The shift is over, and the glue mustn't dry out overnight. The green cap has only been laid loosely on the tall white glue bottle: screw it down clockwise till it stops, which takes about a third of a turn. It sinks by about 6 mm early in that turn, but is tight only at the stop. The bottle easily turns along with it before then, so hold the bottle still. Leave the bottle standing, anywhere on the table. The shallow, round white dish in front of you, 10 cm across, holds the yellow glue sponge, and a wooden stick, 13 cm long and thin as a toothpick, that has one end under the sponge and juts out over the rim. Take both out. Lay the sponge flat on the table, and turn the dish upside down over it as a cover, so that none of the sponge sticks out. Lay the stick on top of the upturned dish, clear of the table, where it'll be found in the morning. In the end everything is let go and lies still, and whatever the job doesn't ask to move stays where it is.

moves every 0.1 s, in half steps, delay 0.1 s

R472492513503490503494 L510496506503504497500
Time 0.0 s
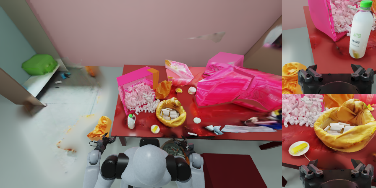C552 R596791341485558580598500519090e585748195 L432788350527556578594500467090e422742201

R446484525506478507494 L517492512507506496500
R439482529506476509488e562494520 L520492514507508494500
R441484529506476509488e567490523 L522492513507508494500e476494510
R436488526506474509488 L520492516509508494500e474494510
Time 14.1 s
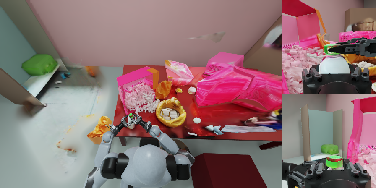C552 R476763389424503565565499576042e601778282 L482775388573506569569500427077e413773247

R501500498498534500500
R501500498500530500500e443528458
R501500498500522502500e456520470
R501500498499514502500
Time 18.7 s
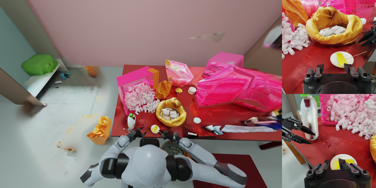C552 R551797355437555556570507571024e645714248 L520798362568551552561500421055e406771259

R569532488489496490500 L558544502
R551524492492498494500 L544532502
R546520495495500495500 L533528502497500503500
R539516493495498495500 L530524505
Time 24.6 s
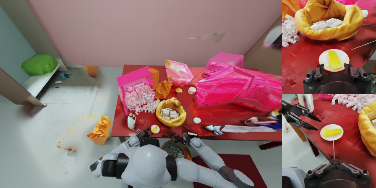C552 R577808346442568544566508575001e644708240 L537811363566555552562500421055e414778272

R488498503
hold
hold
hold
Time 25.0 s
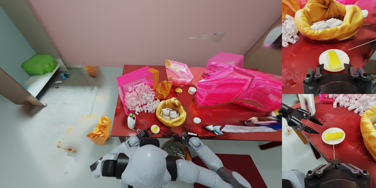C552 R574807347441567544565508575001e643713238 L537811363566555552562500421055e415778273

hold
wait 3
R507490502504504501500 L513508509
R517480504509508502500 L525518517
R522476507511508502500 L530520522
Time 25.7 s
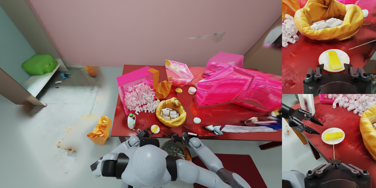C552 R576806347441566547567507574001e641714235 L540813365566555552562500421055e417779274

R523474509511508502500 L530522522500498500500
R520474507511508502500 L530522522e521508534
R522474507511508502500 L529524520e518504539
R522474507511508502500 L530524522500498502500
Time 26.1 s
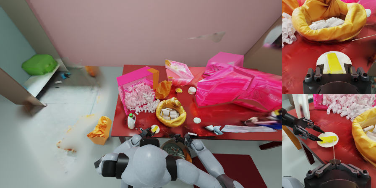C552 R580802348443562554571503571001e638717227 L545816369565554553563500422055e421781278

R522476507511508502500 L529522520
R513484503506506501500 L519512510e510502524
R505494503e500490498 L505506505500500500494e496496517
Re505490505 L502500501500500500494
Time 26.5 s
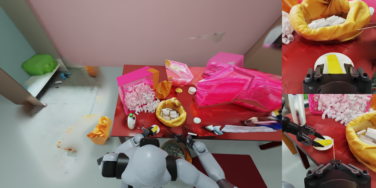C552 R583798349446559560574500567001e635718222 L549820372565555553564500423053e425782283

L502500500500500500488
L502500500500500500488
L500500500500500500488
L500500500500500500488
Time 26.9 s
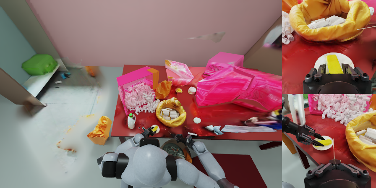C552 R583798349446559560574500567001e635717222 L549820372565555553564500423039e424782283

L500500500500500500488
L500500500500500500488
L500500500500500500488
L500500500500500500488
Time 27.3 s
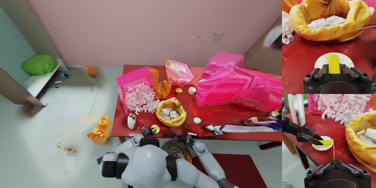C552 R583798349446558560574500567001e635717222 L549820372565555553564500423025e424782283

L500500500500500500488
L500500500500500500494
L500500500500500500494
L498488500500500500494
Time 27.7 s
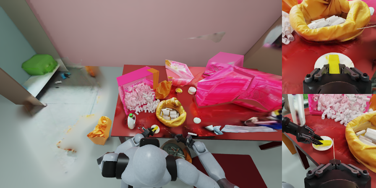C552 R583798350446558560574500567001e635717223 L549820372565555553564500423025e424782283

L498478500500500500504
L499474502
L497482503e485490522
L497486503e480488527
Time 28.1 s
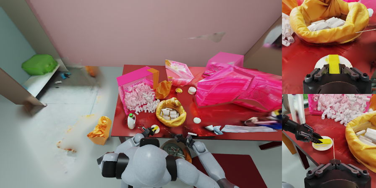C552 R583798350446558560574500567001e635717223 L549817372565555553564499423025e424781284

L498486500
L500484500
L498488500
L499486502e485488524
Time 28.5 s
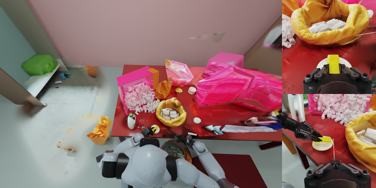C552 R583798350446558560574500567001e635717223 L549815372565555553563500423025e422780287

L497486503e481484531
L500488500
L501494498
hold
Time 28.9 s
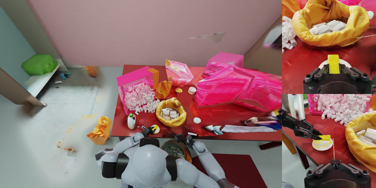C552 R583798350446558560574500567001e635717223 L548813372565555553564500423025e419778291

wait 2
L470500505500498500500
L441502510500494500500
L423504514500492500500
L450500508e455472501
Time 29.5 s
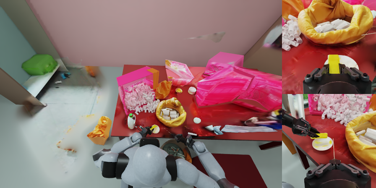C552 R583798350446558560574500567001e635717223 L539813374563555555566500425025e413775289

L449502508500494500500e454468505
L441500510502494500500
L429506511500492502500
L436514509500494500500
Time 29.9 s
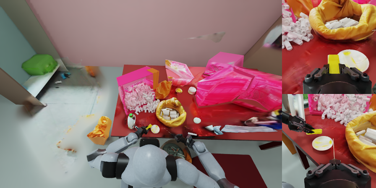C552 R583798350446558560574500567001e635717223 L529813376561554558569500427025e405770288

L445520509500494500500
L466532506
L488534503e493492506
L498532499e497496511
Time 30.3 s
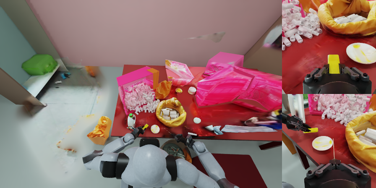C552 R583798350446558560574500567001e635717223 L520817377559554560571500430025e400766285

L498534499
L498522500500500500530
L498510500500500500530
L500502500500500500522
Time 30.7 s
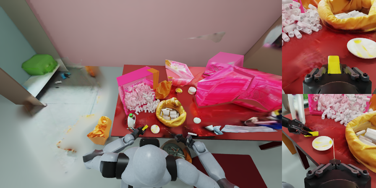C552 R583798350446558560574500567001e635717223 L520822377559554560571500430040e399766286

L500502498500500500506
hold
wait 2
L500476500490492494500
L501450498480484486500
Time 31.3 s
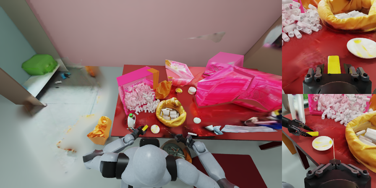C552 R583798350446558560574500567001e635717223 L519822377558556559573497432053e400766285

L509442496479480480494
L512458491478480478494
L513476485476480479488e514512488
L511482485477478481488e511510493
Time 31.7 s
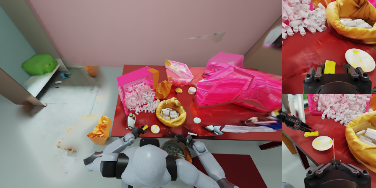C552 R583798350446558560574500567001e635717223 L521814375558558558580475446046e403769282

L512486483477480481488
L516486482476480479488
L513488485477478481488
L514488482476478479488e520514487
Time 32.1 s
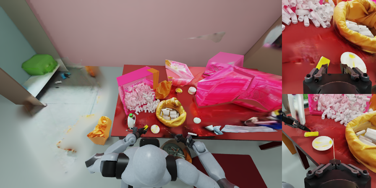C552 R583798350446558560574500567001e635717223 L524812371556560557582456464029e406772278

L512490483474480479488e514510488
L512496483475480481492
L513494485477478481495
L512496481477480481500
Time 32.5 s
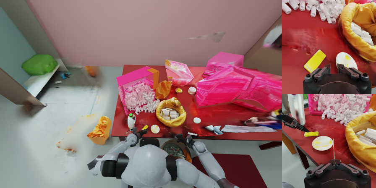C552 R583798350446558560574500567001e635717223 L526812367557562554579440487018e412776274

L512498483476478479500
L512500483474478479500
L512502481475480481500
L511500485477478481500
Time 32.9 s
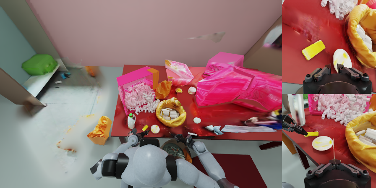C552 R583798350446558560574500567001e635717223 L529812363558564552570429510017e418780268

L511502485477480481500
L509502486480484484500
L506502490485486487500
L506502490487486489500
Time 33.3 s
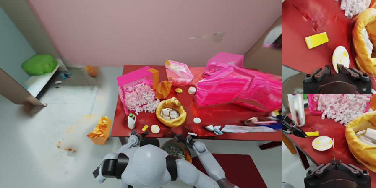C552 R583798350446558560574500567001e635717223 L531813360559564550559424528017e423782262

L506502490485488489500
L507502488485488489500
L503500495489490490500
L503500495495496495500
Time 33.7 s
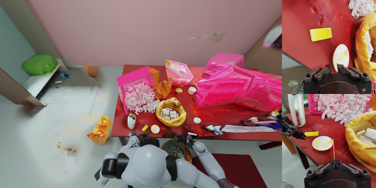C552 R583798350446558560574500567001e635717223 L533813358559564548551424540017e427783259

hold
hold
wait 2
L506506507
L513514513
